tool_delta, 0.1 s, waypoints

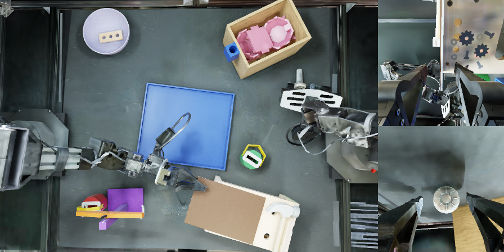R 297 831 171, 6 86 50, -99 0 12, 58. L 9 721 -102, 96 0 -29, 0 100 -1, 37. Camera 853, -3 100 7, 100 3 0

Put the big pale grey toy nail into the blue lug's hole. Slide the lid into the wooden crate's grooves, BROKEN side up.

R500500500500500500467 L500500499499500500463
